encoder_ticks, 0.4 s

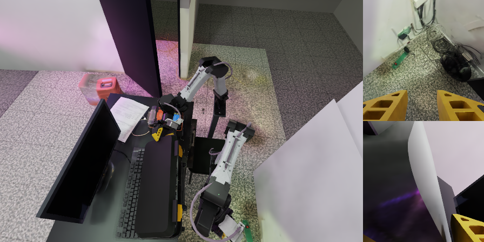R joints 41 108 62 38 -47 -46, 295 192 211, 3 100 -9, 77 4 63, 48. L joints 72 74 61 -59 -37 -65, -16 512 180, -51 41 -76, 61 79 2, 26. Camera 154 534 985, 7 -51 -86, -99 -14 0
2515,3277,2748,2486,1516,1529,48,2871,2895,2740,1377,1627,1313,26

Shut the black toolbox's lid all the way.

2560,3202,2677,2470,1588,1249,58,2871,2895,2740,1377,1627,1313,26
